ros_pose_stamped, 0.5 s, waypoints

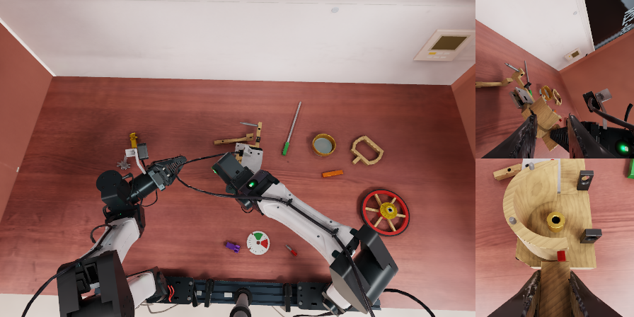R 311 11 130, 46 4 -89, -11 -99 -10, 20. L 330 189 214, 66 -75 -4, -40 -39 83, 25. Camera 47 17 934, 38 2 -93, 4 -100 -1
right_pose: {position: {x: 0.3107, y: 0.0108, z: 0.1305}, orientation: {x: -0.970, y: 0.063, z: -0.233, w: 0.035}}
right_gripper: {position: 0.0200}
left_pose: {position: {x: 0.3299, y: 0.1893, z: 0.2138}, orientation: {x: 0.720, y: 0.046, z: 0.420, w: 0.550}}
left_gripper: {position: 0.0247}

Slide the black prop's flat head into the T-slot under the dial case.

right_pose: {position: {x: 0.3158, y: 0.0028, z: 0.1060}, orientation: {x: -0.955, y: 0.146, z: -0.254, w: -0.050}}
right_gripper: {position: 0.0000}
left_gripper: {position: 0.0238}
